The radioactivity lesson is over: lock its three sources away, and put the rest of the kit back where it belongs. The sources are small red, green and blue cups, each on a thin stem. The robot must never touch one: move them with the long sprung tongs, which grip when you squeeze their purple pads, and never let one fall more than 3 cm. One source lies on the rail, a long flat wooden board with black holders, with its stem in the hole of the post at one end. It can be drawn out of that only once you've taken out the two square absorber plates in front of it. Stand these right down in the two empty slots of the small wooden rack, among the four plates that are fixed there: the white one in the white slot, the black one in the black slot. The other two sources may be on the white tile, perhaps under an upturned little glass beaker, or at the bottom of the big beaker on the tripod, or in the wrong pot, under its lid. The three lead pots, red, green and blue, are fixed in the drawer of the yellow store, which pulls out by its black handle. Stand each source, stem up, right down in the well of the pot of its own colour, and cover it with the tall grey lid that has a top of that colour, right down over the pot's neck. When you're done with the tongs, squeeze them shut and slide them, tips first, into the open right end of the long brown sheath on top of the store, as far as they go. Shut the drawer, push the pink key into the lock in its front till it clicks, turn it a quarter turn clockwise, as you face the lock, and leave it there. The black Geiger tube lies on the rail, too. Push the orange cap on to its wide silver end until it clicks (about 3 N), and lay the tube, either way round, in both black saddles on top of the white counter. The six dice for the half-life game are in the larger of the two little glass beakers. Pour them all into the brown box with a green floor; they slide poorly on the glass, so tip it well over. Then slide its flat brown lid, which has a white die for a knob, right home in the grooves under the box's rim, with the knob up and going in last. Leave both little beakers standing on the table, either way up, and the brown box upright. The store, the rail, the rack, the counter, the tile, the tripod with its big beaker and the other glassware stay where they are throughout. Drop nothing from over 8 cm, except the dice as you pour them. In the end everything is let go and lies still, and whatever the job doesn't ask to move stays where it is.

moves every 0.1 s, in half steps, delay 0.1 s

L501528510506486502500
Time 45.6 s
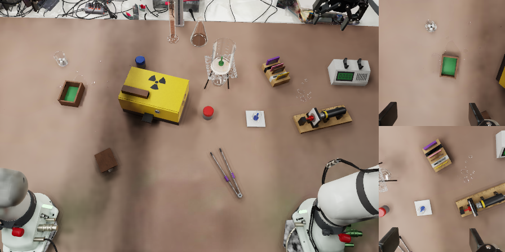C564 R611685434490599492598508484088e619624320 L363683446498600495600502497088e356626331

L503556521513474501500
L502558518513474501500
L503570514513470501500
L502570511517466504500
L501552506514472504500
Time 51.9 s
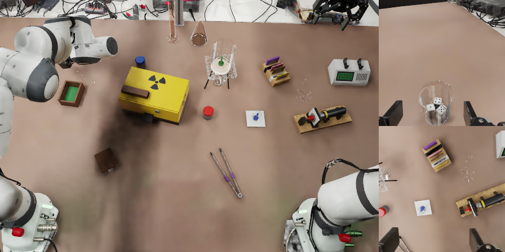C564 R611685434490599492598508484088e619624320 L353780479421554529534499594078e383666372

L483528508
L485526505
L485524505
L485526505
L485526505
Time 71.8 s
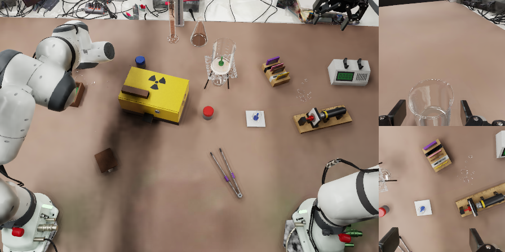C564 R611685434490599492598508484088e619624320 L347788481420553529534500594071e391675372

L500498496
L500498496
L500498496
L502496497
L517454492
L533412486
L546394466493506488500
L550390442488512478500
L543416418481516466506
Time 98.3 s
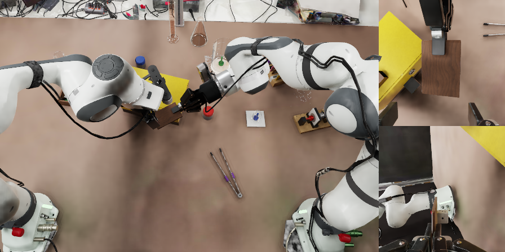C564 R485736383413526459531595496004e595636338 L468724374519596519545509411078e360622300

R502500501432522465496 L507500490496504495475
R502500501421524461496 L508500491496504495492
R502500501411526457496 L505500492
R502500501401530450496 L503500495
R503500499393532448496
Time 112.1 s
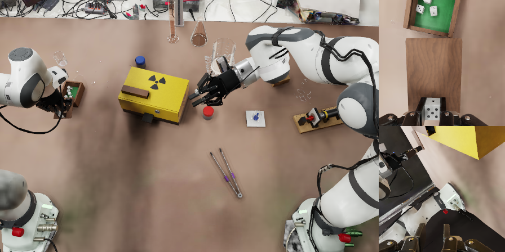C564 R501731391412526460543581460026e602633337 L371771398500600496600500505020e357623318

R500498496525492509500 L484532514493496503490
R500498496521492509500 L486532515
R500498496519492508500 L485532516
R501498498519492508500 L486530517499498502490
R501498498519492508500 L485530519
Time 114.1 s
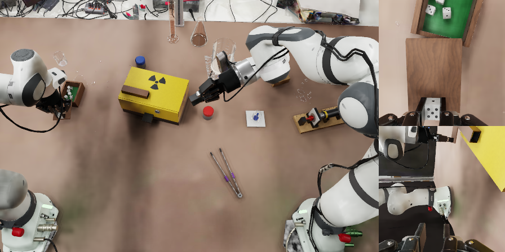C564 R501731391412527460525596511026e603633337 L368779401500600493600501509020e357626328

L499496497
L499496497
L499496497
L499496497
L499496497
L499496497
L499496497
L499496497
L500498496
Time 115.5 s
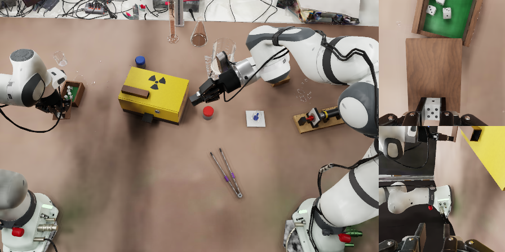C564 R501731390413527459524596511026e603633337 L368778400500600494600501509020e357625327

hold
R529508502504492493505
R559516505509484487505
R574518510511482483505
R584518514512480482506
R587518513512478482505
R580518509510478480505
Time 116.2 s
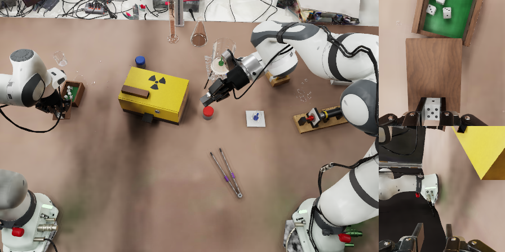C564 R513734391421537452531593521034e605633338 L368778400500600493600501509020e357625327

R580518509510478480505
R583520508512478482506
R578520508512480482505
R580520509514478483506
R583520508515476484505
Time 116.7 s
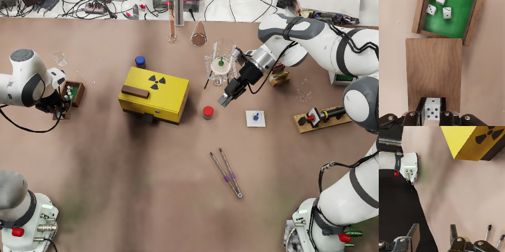C564 R530739392435551444538586534042e607633338 L368778400500600493600501509020e357625327

R580518509516476486505
R582520510516476486505
R584520509518476488505
R580520509518476488505
R581518507519474489505
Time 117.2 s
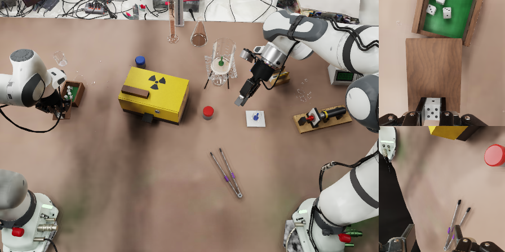C564 R547743394450564441541577549052e608632338 L368778400500600493600501509021e357625327

R584518507519474489505
R579518506519476489505
R583520508521476490505
R584522509523474491505
R581524507522476493505
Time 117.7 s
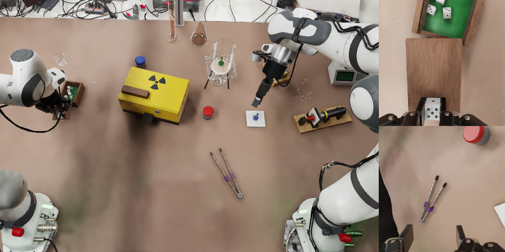C564 R564746396466574442538567564060e610631336 L368778400500600493600501509021e357625327

R582526506523476494505
R584528502526476493500
R581528500526476493500
R582526498525476495500
R584526499527474496500
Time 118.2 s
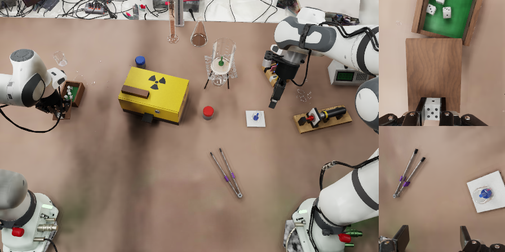C564 R581751399480583448530555578067e612630334 L368778400500600493600501509021e357625327

R581524500527476496500
R583526501525474497506
R584526499525474497506
R581524500525474497506
R582524498527474499500
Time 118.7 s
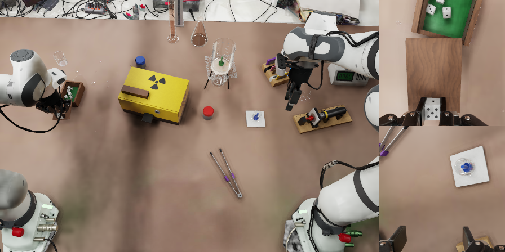C564 R597755401491591459519542589073e615627328 L368778400500600493600501509021e357625327

R584524499529474500500
R579522499526474500500
R582522498528474501500
R584522499527472503500
R579520499527474503500
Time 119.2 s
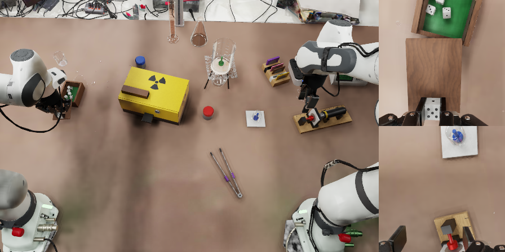C564 R614760403498596472504528596073e618625323 L368778400500600493600501509021e357625327

R579520499527474503500
R578520501527474503500
R572518499525474502500
R550512497518480502500
R540510497516484501500
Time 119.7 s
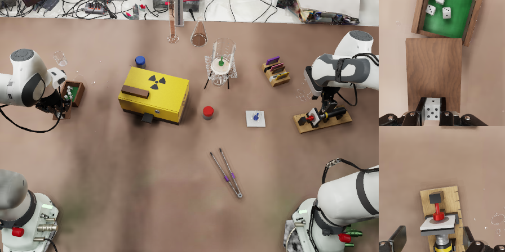C564 R630764404500599487489513599073e621624319 L368778400500600493600501509021e357625327

R532508499515486503500
R531508501515486503500
R530506498513488501500
R523504498512490503500
R518504498511492502500
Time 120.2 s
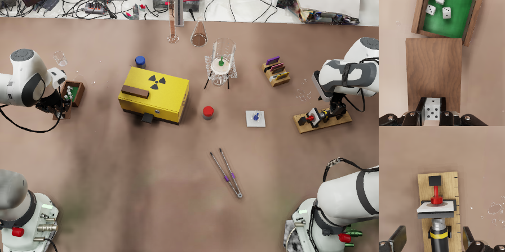C564 R638766405501600494481506598073e623624318 L368778400500600493600501509021e357625327

R514502497511492502500
R513502499511492502500
R513502499509492504500
R509502497508494503500
R504500498507496504500
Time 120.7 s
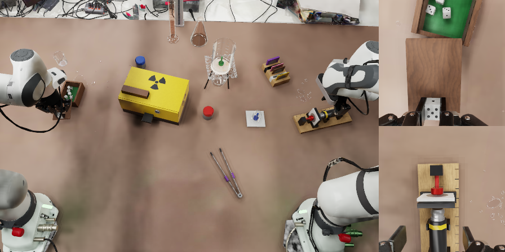C564 R642767405501600498476503597073e623624318 L368778400500600493600501509021e357625327

R497500498505498503500
R492498497505500503500
R491498499
R491498499
R492498497
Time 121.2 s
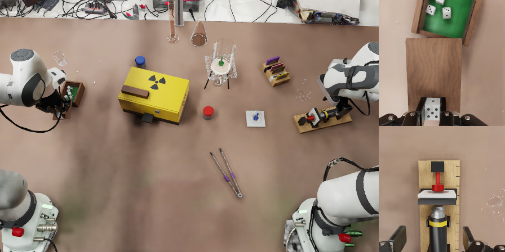C564 R643767405501600499475502597073e624624318 L368778400500600493600501509021e357625327

R492498497
R494498498
R496498500
hold
hold
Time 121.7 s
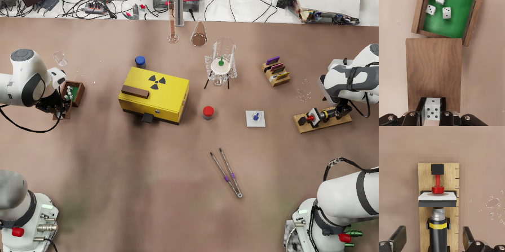C564 R642766405500600500476500597073e624624317 L368778400500600493600501509021e357625327

hold
hold
hold
hold
hold
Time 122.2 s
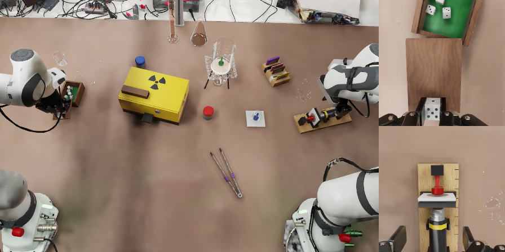C564 R642766405500600501475499597073e624624316 L368778400500600493600501509021e357625327

hold
L497506501497500501490
L497512501
L496518502
L496522502
L497526505
L496526507
L496522509
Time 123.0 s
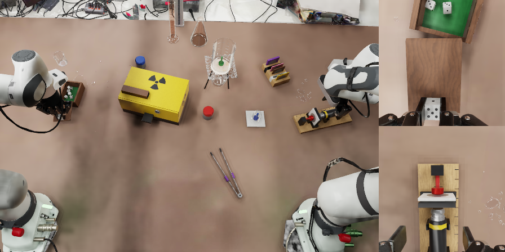C564 R642766405500600501475499597073e624624316 L368780399499600491600501509021e357626329

L496516509
L495510508
L495506508
L499506509
L503506507
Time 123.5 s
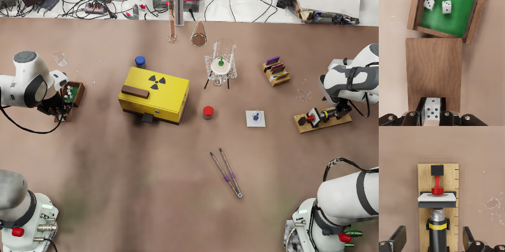C564 R642766405500600501475499597073e624624316 L368782400500600491600501509021e357626331

L506506502
L509504501
L511504502500502500490
L509504501500506500490
L505504503500510500490
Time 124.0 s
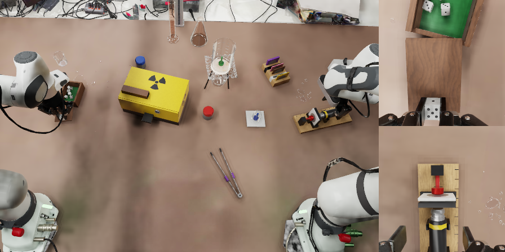C564 R642766405500600501475499597073e624624316 L368782400500600492600501510021e357627332

L501504503500514500490
L497504505498516499490
L494504506498518499490
L491504503498520499490
L488504504498520499490
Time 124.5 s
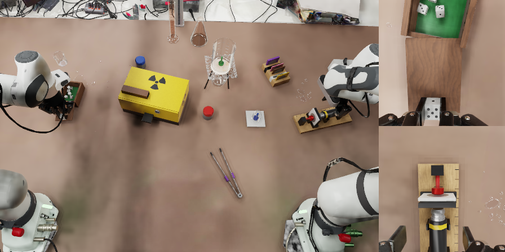C564 R642767404500600500475500597073e624624317 L369782401499600492600501504020e357627332

L486504503498520499490
L486504503497520501490
L485504505497520501490
L485504505497520501490
L483504504498520499490
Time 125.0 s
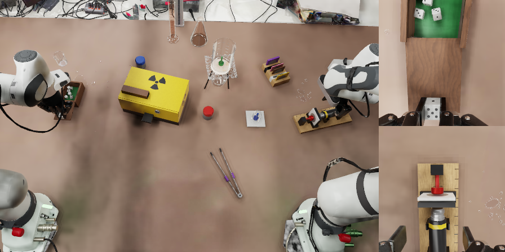C564 R642767405500600500475500597073e624624317 L367782402499600492600501495021e357627333

L483504504498520499490
L485504505498516499490
L488504507497512501490
L491504506497510501490
L491504503497508501490
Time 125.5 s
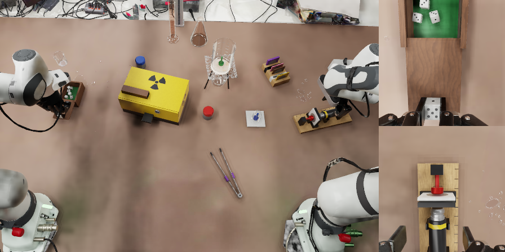C564 R642767405500600500475500597073e624624317 L366782403499600493599500488021e357627333

L493504500497506501490
L492504497497506501490
L492504497497506501490
L492504497
L494504498
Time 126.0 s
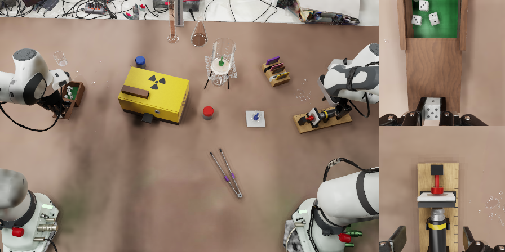C564 R642767405500600500475500597073e624624317 L366782404498600492599500486021e357627334

L494504498
L497504498
L497504498
hold
hold
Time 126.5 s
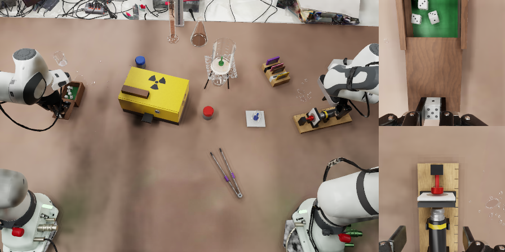C564 R642767405500600500475500597073e624624317 L365783403498600492599500485021e357628334

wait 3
L500496500497498501490
L503496499494496501490
L503496499492496502490
L506496499492494502490
L507498500493494500490
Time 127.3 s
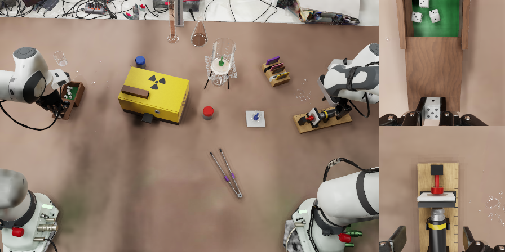C564 R642767405500600500476500597073e624624317 L365783403498599489599500485021e357628335

L507500500496496500490
L507500504
L509502508
L510502514
L510502518
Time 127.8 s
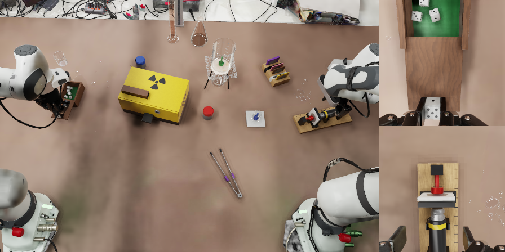C564 R642767405500600500476500597073e624624317 L364782403497599487599501485020e357628336

L510502521503496499490
L512502522
L512502522
L513500525
L513500528
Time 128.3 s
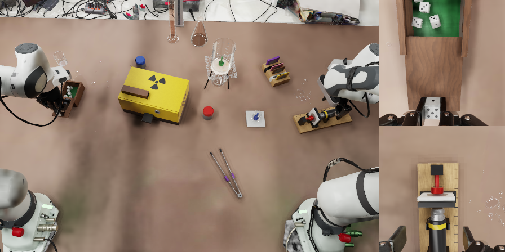C564 R642767405500600500476500597073e624624317 L364783406498599487599500486020e357629337

L513500528
L512500522
L513500520
L513498520503496499490
L512498518
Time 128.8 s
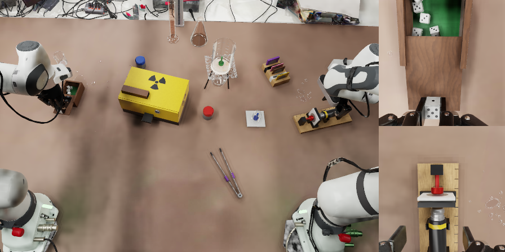C564 R642767405500600500476500597073e624624317 L365783409498599488599500486020e357630339

L513498513
L512498510
L512498508
L512498508
L512498508
L512498508
L510498507
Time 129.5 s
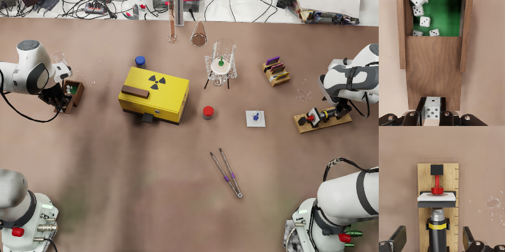C564 R642767405500600500476500597073e624624317 L365783410498599488599501487020e357630340

L509498504
L508498503
L506498499
L504498498
hold
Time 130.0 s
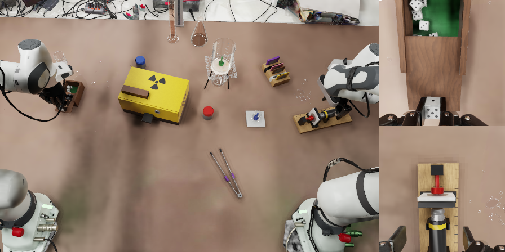C564 R642767405500600500476500597073e624624317 L366783411498599488599501487020e357630341

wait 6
L499498497500500500519
L499498497500500500519
L499498497500500500519
L499498497500500500509
hold
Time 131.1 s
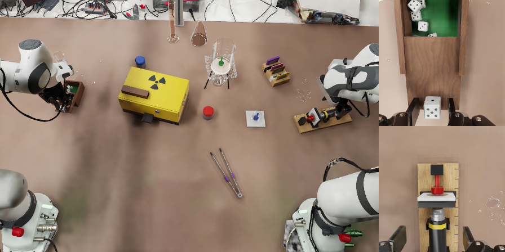C564 R642767405500600500476500597073e624624317 L367783411498599489599501487039e357630341

hold
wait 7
L497502486506500499500
L495504475510500499500
L495506468511500498500
L495502471508500498500
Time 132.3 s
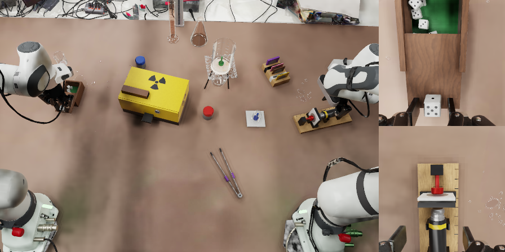C564 R642767405500600500476500597073e624624317 L366784410498600491599500487039e357630339

L495500475508502498500
L496498481507502500500
L495500482508502498500
L496502481507502500500
L496502481507502500500
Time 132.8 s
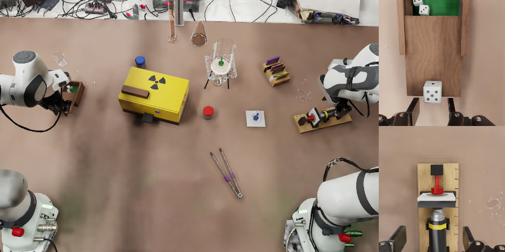C564 R642767405500600500476500597073e624624317 L366784406499600497599500488039e357628336

L495502482506502499500
L495500490
L496498495
L497496501
L499496502
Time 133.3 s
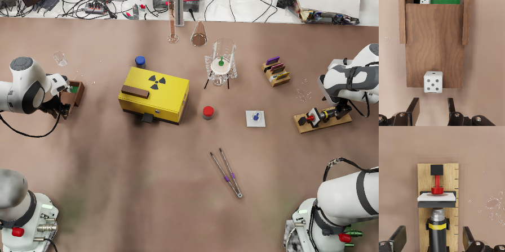C564 R642767405500600500476500597073e624624317 L365785403500600499599500488039e356627334

hold
hold
hold
hold
hold
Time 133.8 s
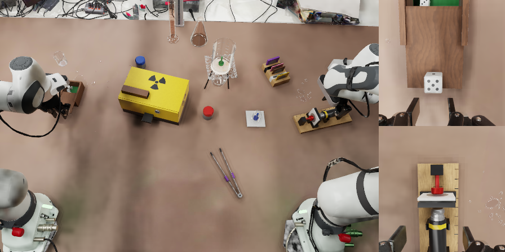C564 R642767405500600500476500597073e624624317 L365785403500600500599500487039e356627334

L500500500500500500470
L500500500500500500470
L500500500500500500472
L500500500500500500490
hold
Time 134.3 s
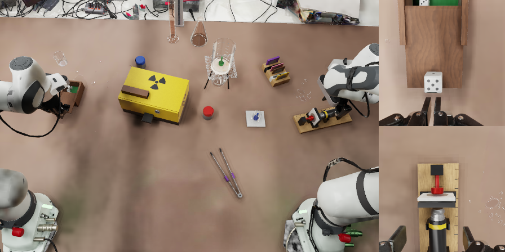C564 R642767405500600500476500597073e624624317 L365785403500600500599500487009e356627334

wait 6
L502500508
L502500518
L504498527
L505496537
L506498542
L507500545
L509504549
